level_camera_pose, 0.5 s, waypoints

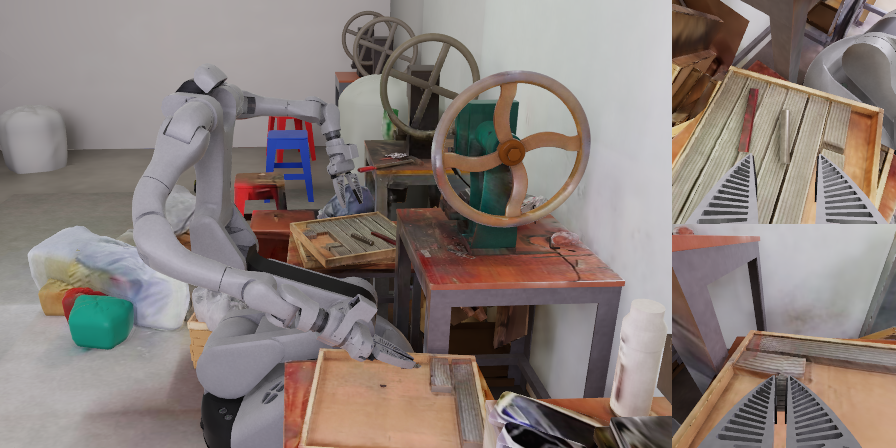R 174 844 1346, 85 51 11, 12 1 -99, 11. L 59 741 2264, 27 90 -33, -77 0 -64, 71. Camera 915, 0 34 94, 100 0 0
R543711586585551511512501401011 L515685816527590467423500436071

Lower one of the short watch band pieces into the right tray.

R544722582586550510511501401027 L515685816527590467423500436072
